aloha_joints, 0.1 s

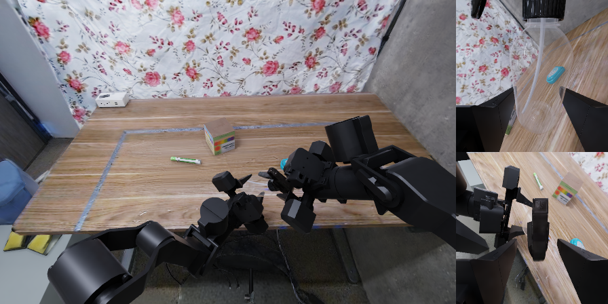R joints 20 68 63 -44 -15 -37, 289 -95 225, 50 47 -73, 82 -52 23, 55. L joints -40 106 31 72 -1 43, 353 -34 136, 78 -62 -6, -49 -54 -68, 56. Camera 7 38 637, 69 0 -72, -3 -100 -2
[-0.691, 1.856, 0.535, 1.260, -0.019, 0.753, 0.65, 0.356, 1.191, 1.098, -0.763, -0.263, -0.639, 0.64]

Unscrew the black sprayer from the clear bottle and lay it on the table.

[-0.691, 1.856, 0.536, 1.260, -0.019, 0.753, 0.57, 0.365, 1.203, 1.084, -0.735, -0.257, -0.631, 0.18]
